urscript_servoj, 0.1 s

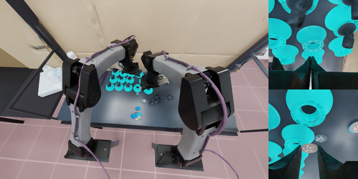R joints 22 118 89 -59 -1 102, 360 -41 52, 3 3 -100, -98 -18 -4, 23. L joints -22 131 113 -61 7 -101, 439 -4 75, 12 -18 -98, 97 -19 16, 0. Camera 66 -19 587, 46 6 -89, 7 -100 -3
servoj([0.3862, 2.0653, 1.5575, -1.0247, -0.0196, 1.7781]) # right
rq_move(187) # right
servoj([-0.3779, 2.2808, 1.9642, -1.0669, 0.1199, -1.7571]) # left
rq_move(255) # left

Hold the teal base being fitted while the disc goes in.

servoj([0.3366, 2.1197, 1.6779, -1.0172, -0.0271, 1.8968]) # right
rq_move(202) # right
servoj([-0.3981, 2.3176, 1.9715, -1.0385, 0.1048, -1.7943]) # left
